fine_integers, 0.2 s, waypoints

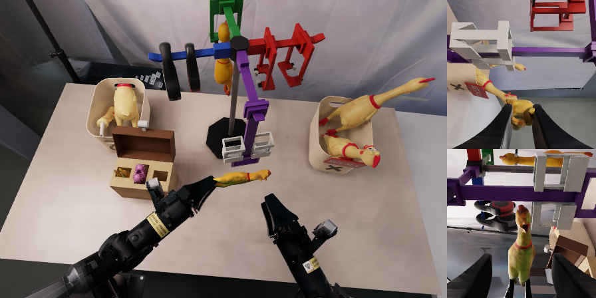R 212 -93 322, 86 51 0, 1 -1 -100, 50. L 246 46 323, 72 -69 -3, 0 -3 100, 18. Camera 53 10 902, 44 2 -90, 9 -100 2
21243,-9345,32218,-14195,7990,-8209,4987,24611,4595,32280,15102,6242,6376,1848

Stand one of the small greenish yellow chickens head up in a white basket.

21235,-9345,32177,-14277,7916,-8359,5044,24599,4011,32473,14821,6157,6225,0
